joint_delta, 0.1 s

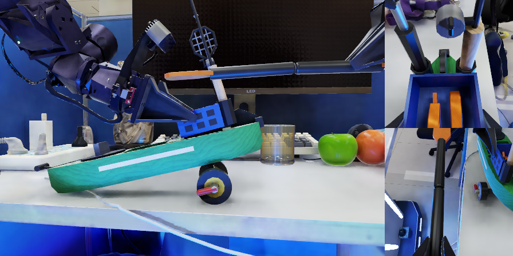R joints -3 81 61 -69 -54 -92, 245 -175 162, 2 80 -60, 100 -3 -1, 11. L joints -23 115 75 -6 61 48, 374 -11 113, -3 -94 -34, -100 5 -4, 60. Camera -33 -16 111, 100 0 -4, 0 -100 0

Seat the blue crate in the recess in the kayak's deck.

R500500500500500500489 L498514528443487518459
